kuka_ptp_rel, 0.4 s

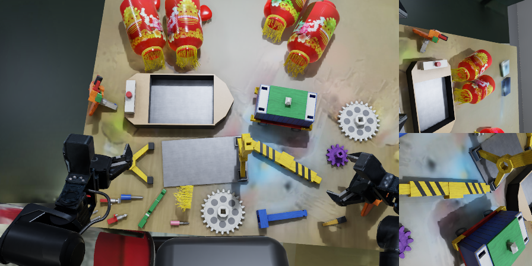R joints 25 -20 -21 -107 20 14 74, 302 -343 94, 35 54 -77, 83 -56 -1, 107. L joints 22 13 12 -159 30 83 10, 355 236 271, 79 -10 -61, -13 -99 -2, 107. Camera 155 20 1162, 24 0 -97, 0 -100 0

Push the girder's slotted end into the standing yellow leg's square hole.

R: PTP_REL {A1 -0.45, A2 0.00, A3 2.73, A4 5.90, A5 -3.17, A6 -8.34, A7 -3.19}
